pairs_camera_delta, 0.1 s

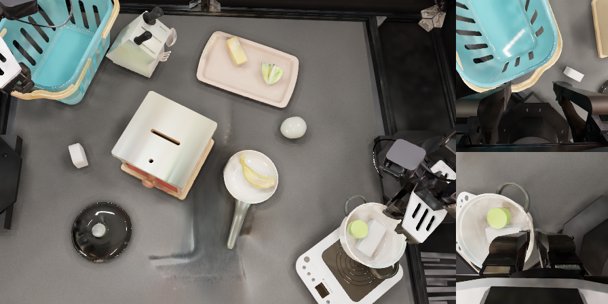R 298 107 698, -30 27 92, 61 -69 40, 4. L -358 -129 630, 1 18 98, 73 67 -13, 52. Camera 781, 10 -30 -95

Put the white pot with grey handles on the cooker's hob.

R: position x=+0 y=+28 z=-11 rotation rx=+0.0 ry=-0.9 rz=-1.1 grip=-4 | L: position x=+0 y=+0 z=+0 rotation rx=+0.0 ry=-0.1 rz=+0.0
